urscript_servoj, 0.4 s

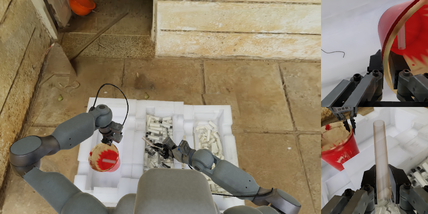R joints -41 45 -29 114 48 -27 -4, 391 64 311, 37 76 -53, 85 -51 -15, 17. L joints -14 -35 75 -89 -2 19 69, 416 304 224, -12 1 -99, -96 27 12, 10. Camera -16 37 1503, 47 0 -88, 4 -100 2
servoj([-0.7117, 0.7794, -0.4977, 1.9813, 0.8382, -0.4699, -0.0693]) # right
rq_move(212) # right
servoj([-0.2505, -0.6093, 1.3120, -1.5519, -0.0410, 0.3270, 1.2010]) # left
rq_move(231) # left

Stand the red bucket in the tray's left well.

servoj([-0.6837, 0.7677, -0.5340, 1.9817, 0.8657, -0.4513, -0.0499]) # right
rq_move(255) # right
servoj([-0.2262, -0.6233, 1.3176, -1.5311, -0.0379, 0.3217, 1.1754]) # left
rq_move(255) # left
